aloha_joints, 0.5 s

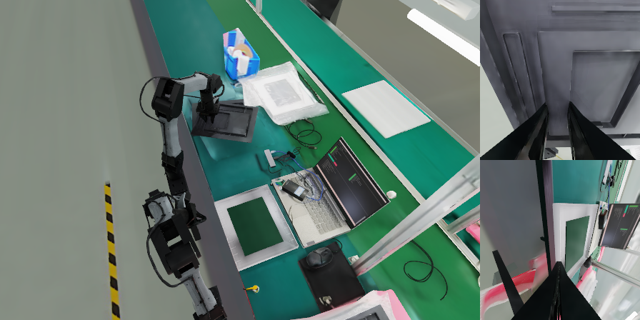R joints 100 115 77 -64 46 14, 62 32 77, 74 0 -68, 68 1 74, 0. L joints 42 101 75 -65 0 -18, 233 521 89, -1 0 -100, 86 -51 -1, 30. Camera 48 -444 1075, 20 56 -81, 94 -34 -1
[0.733, 1.766, 1.313, -1.130, -0.008, -0.307, 0.30, 1.746, 2.007, 1.350, -1.110, 0.809, 0.252, 0.00]

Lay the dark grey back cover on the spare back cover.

[0.864, 1.922, 1.448, -1.110, -0.007, -0.423, 0.00, 1.746, 2.007, 1.350, -1.110, 0.809, 0.252, 0.00]
